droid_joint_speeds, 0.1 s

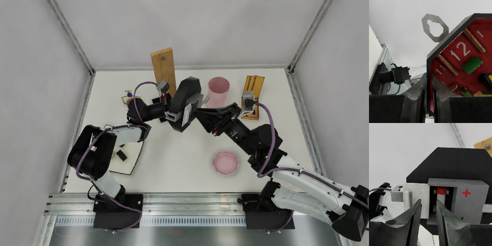R joints 50 51 40 32 0 34, 199 -28 405, 59 72 37, 76 -36 -54, 19. L joints -24 96 44 70 55 -96, 275 8 284, 15 -97 17, -14 15 98, 5. Camera -160 2 970, 49 3 -87, 0 -100 -3

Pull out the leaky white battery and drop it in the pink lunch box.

[0.00, 0.01, 0.01, -0.04, -0.02, 0.01, 0.79, 0.00, -0.01, -0.01, 0.00, 0.00, 0.00, 1.00]
